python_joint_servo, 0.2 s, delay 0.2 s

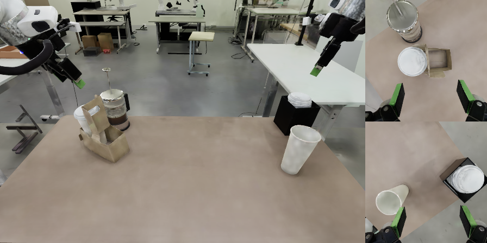R joints 18 -2 -25 -100 12 104 -61, 586 -433 314, 13 18 -97, 81 -58 0, 82. L joints -20 -29 14 -133 -4 128 28, 497 338 303, 36 -22 -91, -52 -85 0, 82. Camera -64 5 569, 81 0 -58, 1 -100 1
right.servo_j([0.312, -0.027, -0.430, -1.738, 0.203, 1.821, -1.071])
right.gripper.move(0.082)
left.servo_j([-0.348, -0.508, 0.253, -2.323, -0.077, 2.239, 0.485])
left.gripper.move(0.082)

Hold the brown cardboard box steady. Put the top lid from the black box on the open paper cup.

right.servo_j([0.288, 0.085, -0.448, -1.665, 0.208, 1.806, -1.159])
left.servo_j([-0.358, -0.430, 0.253, -2.359, -0.095, 2.355, 0.475])
left.gripper.move(0.038)
